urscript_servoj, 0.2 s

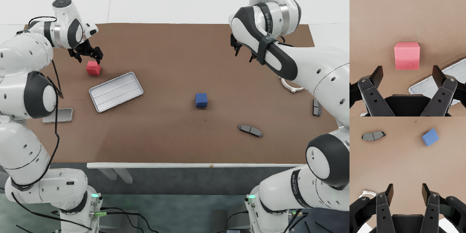R joints 17 -13 -2 -114 -1 103 -132, 479 -277 296, 0 0 -100, 52 85 0, 56. L joints -1 16 -3 -109 2 125 4, 613 404 82, -2 0 -100, -11 -99 0, 88. Camera -154 -19 1092, 43 1 -90, 0 -100 -1
servoj([0.2888, -0.2229, -0.0289, -1.9934, -0.0195, 1.7949, -2.2971]) # right
rq_move(92) # right
servoj([-0.0216, 0.2762, -0.0580, -1.8964, 0.0266, 2.1766, 0.0778]) # left
rq_move(0) # left

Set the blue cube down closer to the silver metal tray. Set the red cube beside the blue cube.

servoj([-0.0234, 0.3268, -0.0572, -1.9138, 0.0300, 2.2495, 0.0744]) # left
rq_move(1) # left
